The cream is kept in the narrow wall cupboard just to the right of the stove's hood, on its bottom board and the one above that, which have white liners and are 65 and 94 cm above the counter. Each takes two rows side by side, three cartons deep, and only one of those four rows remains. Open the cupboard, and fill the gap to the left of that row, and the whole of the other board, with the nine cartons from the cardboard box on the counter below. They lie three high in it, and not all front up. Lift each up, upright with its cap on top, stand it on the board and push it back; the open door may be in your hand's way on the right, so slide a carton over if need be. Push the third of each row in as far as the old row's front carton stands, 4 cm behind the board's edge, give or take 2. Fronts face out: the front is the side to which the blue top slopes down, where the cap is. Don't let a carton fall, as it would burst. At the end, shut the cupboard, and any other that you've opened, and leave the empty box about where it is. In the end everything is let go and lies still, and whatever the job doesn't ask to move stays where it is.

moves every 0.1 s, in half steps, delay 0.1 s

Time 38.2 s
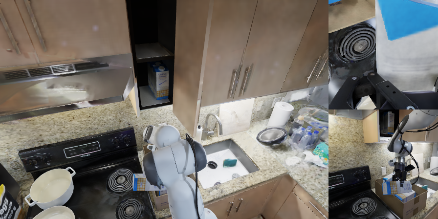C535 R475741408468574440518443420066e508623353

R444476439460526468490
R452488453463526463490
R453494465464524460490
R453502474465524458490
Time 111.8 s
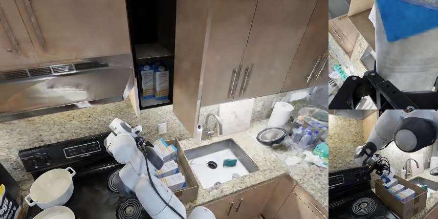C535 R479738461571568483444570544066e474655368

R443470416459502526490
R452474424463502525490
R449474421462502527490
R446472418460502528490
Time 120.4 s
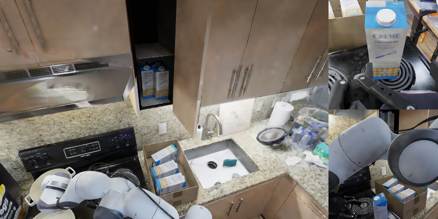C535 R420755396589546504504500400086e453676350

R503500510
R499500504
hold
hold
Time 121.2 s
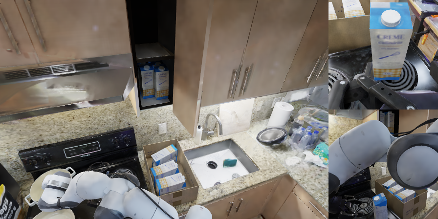C535 R420755397589545504505500400086e453678350

R531514508501498496500
R563530516501500489500
R582540519501500487500
R588542519501500489500
R577534514
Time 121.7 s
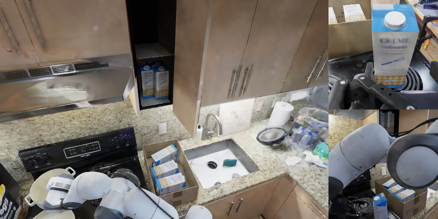C535 R428759400593537505505499400086e454677351

R566522506501500498500
R554510500
R548508495
R544508494
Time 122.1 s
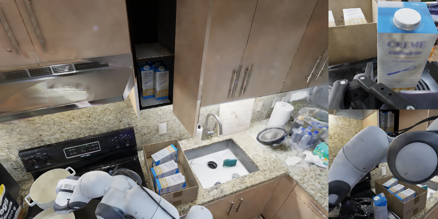C535 R435763401594534505506498400086e455675352

R544508494505500505500
R545508496505502505500
R543510496505502505500
R540512495505502505500
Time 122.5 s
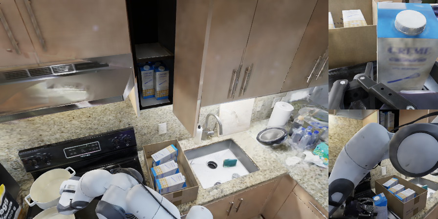C535 R440764402595532505506498400086e456672353

R538512496505502505500
R530508496506502507500
R521504494504502507500
R515502494505502509500
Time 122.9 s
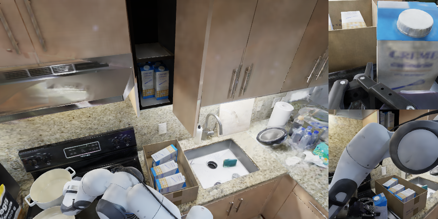C535 R443765402595531505506498400086e456671353

R511502495505500509500
R511502495505500509500
R511502495504502507500
R512502492504502505500
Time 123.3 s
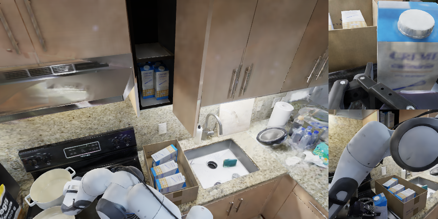C535 R443765402594533506506499400086e457669353

R514502492
R512506490
R510508491
R504506493
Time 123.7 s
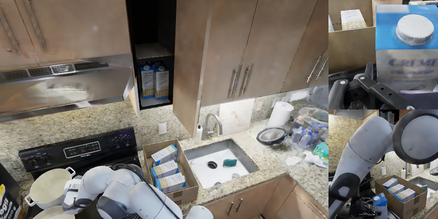C535 R445765401594534505506500400086e458666353

R501504498
R498502501
R496500501
R496500501
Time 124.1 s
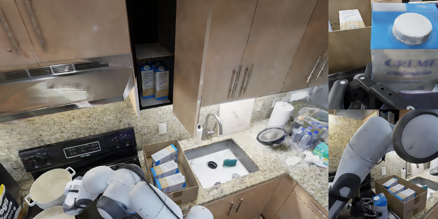C535 R445765401594534505506500400086e458666353

R496500501
R496500501
R496500501
R496500501
R496500501
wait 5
R500502500499500498460
R500502500499500498460
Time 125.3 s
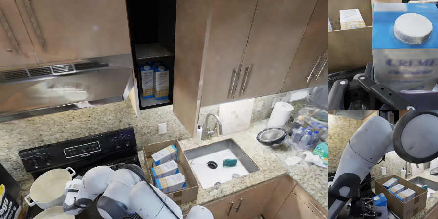C535 R445765401594535505505500400082e458666353

R500502500499500498460
R500502500499500498460
R502502499499500498460
R504502499499500498460
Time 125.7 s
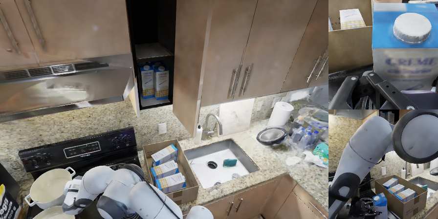C535 R444765401594535505505500400067e458666353

R504502499499500498460
R504502499499500498460
R504502499
R504502499
R504502499
R504504499
R504504499
R504504499
